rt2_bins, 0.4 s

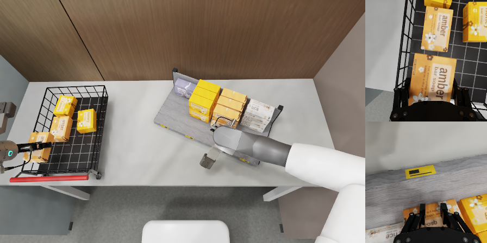R 516 -148 44, 49 -3 -87, 42 88 21, 26. L 409 492 172, 41 6 -91, 15 -99 0, 64. Camera 139 -25 879, 45 3 -89, 0 -100 -3

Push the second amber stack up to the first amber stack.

0 136 125 128 128 128 128 163 128 126 129 127 128 127 173
